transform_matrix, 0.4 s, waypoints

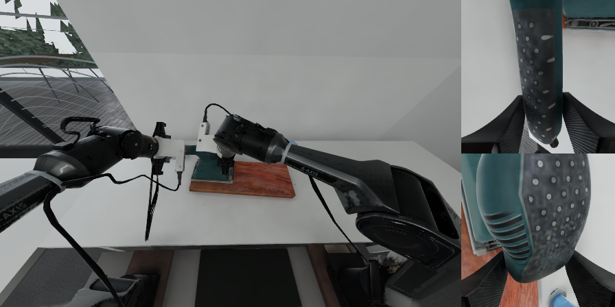R 359 57 177, 54 5 -84, 84 -9 54, 60. L 368 269 188, 66 1 -76, -76 3 -65, 37. Camera 32 55 526, 68 -3 -73, -2 -100 2
right matrix: 0.046 0.840 0.541 0.359 0.995 -0.087 0.051 0.057 0.090 0.536 -0.839 0.177; gripper: 0.060
left matrix: -0.018 -0.755 0.655 0.368 -1.000 0.029 0.007 0.269 -0.024 -0.655 -0.755 0.188; gripper: 0.037

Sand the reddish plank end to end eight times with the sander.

right matrix: 0.043 0.838 0.544 0.360 0.997 -0.073 0.035 0.055 0.069 0.541 -0.838 0.176; gripper: 0.024
left matrix: -0.012 -0.758 0.652 0.368 -1.000 0.015 -0.001 0.267 -0.009 -0.652 -0.758 0.187; gripper: 0.000
